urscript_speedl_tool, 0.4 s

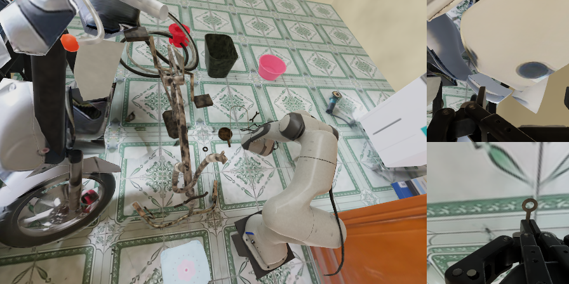R 488 1127 691, 0 93 37, -100 2 -4, 4. L -786 389 -22, -16 89 43, -94 0 -35, 87. Camera 1218, 16 86 49, 98 -19 0

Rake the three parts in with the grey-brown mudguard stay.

speedl(in_tool([-0.090, -0.217, 0.081, 0.13, 0.15, 0.36]), a=5) # right
rq_move(254) # right
speedl(in_tool([0.000, 0.000, 0.000, 0.00, 0.00, 0.00]), a=5) # left
rq_move(1) # left
